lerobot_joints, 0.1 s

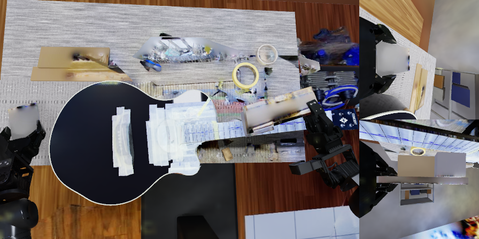R joints -3 -83 56 -131 25 30 -36, 422 -250 198, 93 37 0, 1 -1 100, 18. L joints 37 43 30 -95 49 22 -5, 376 613 49, 82 18 -55, 22 -97 1, 88. Camera 292 194 869, 13 -9 -99, 0 -100 9
{"right_j1.pos": -3.4, "right_j2.pos": -82.6, "right_j3.pos": 56.2, "right_j4.pos": -131.0, "right_j5.pos": 25.0, "right_j6.pos": 30.0, "right_j7.pos": -36.0, "right_grip.pos": 17, "left_j1.pos": 36.6, "left_j2.pos": 43.5, "left_j3.pos": 29.7, "left_j4.pos": -94.7, "left_j5.pos": 49.3, "left_j6.pos": 21.9, "left_j7.pos": -5.0, "left_grip.pos": 82}

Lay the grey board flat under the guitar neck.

{"right_j1.pos": -3.3, "right_j2.pos": -85.6, "right_j3.pos": 55.2, "right_j4.pos": -128.8, "right_j5.pos": 20.5, "right_j6.pos": 27.9, "right_j7.pos": -38.9, "right_grip.pos": 0, "left_j1.pos": 39.5, "left_j2.pos": 44.6, "left_j3.pos": 34.8, "left_j4.pos": -100.0, "left_j5.pos": 51.9, "left_j6.pos": 25.9, "left_j7.pos": -3.6, "left_grip.pos": 70}
